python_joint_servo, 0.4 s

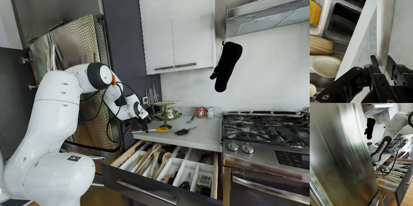R joints 19 23 -8 -111 -13 156 90, 706 119 34, 38 -7 -92, 87 37 33, 16. Camera -130 -414 431, 87 46 -17, 45 -89 -9
arm.servo_j([0.326, 0.407, -0.148, -1.929, -0.230, 2.717, 1.579])
arm.gripper.move(0.016)

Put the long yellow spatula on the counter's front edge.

arm.servo_j([0.330, 0.466, -0.148, -1.858, -0.218, 2.693, 1.598])
arm.gripper.move(0.000)
